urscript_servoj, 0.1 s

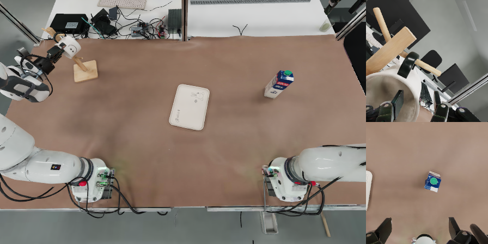R joints -5 -5 3 -84 1 77 -4, 503 -532 549, -6 1 -100, 6 -100 -1, 84. L joints -6 17 40 -134 -121 99 97, 628 670 289, 89 -46 -2, -29 -58 76, 46. Camera -51 20 934, 35 0 -94, 0 -100 -1
servoj([-0.0843, -0.0806, 0.0450, -1.4710, 0.0178, 1.3423, -0.0651]) # right
rq_move(2) # right
servoj([-0.1119, 0.2904, 0.6906, -2.3317, -2.1038, 1.7193, 1.6990]) # left
rq_move(118) # left

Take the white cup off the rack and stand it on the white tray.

rq_move(0) # right
servoj([-0.1249, 0.2875, 0.6875, -2.3233, -2.1063, 1.7580, 1.6837]) # left
